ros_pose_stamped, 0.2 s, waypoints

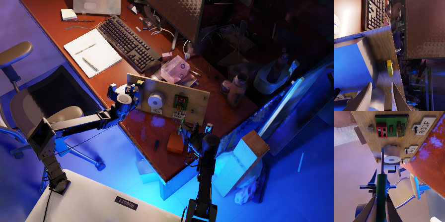R 384 -123 184, 57 79 -22, -34 -1 -94, 15. L 475 137 189, 94 9 -33, 35 -19 92, 29. Camera -153 -269 1244, 47 19 -86, 37 -93 0
right_pose: {position: {x: 0.3842, y: -0.1232, z: 0.1839}, orientation: {x: -0.703, y: 0.338, z: -0.112, w: 0.616}}
right_gripper: {position: 0.0148}
left_pose: {position: {x: 0.4747, y: 0.1371, z: 0.1888}, orientation: {x: 0.614, y: 0.538, z: 0.468, w: 0.338}}
left_gripper: {position: 0.0288}

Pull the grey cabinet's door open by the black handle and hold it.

right_pose: {position: {x: 0.3844, y: -0.1232, z: 0.1840}, orientation: {x: -0.702, y: 0.338, z: -0.112, w: 0.617}}
right_gripper: {position: 0.0000}
left_pose: {position: {x: 0.4615, y: 0.1315, z: 0.1983}, orientation: {x: 0.656, y: 0.467, z: 0.501, w: 0.318}}
